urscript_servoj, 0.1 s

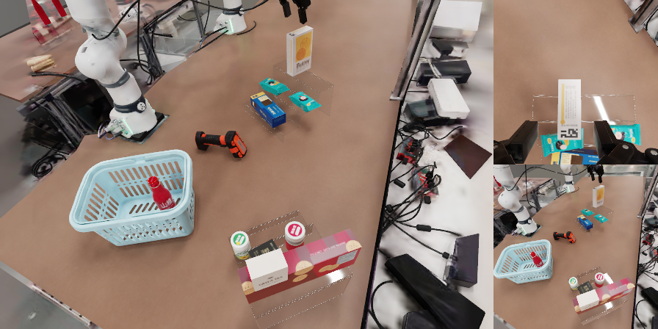R joints 22 11 7 -97 7 121 -31, 586 350 353, 14 22 -97, 85 -53 0, 63. Camera 887 -608 738, -36 56 -75, 90 41 -12
servoj([0.3873, 0.1853, 0.1191, -1.6991, 0.1222, 2.1169, -0.5435])
rq_move(4)

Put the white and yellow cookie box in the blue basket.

servoj([0.3918, 0.2298, 0.1239, -1.7344, 0.1184, 2.2000, -0.5428])
rq_move(0)
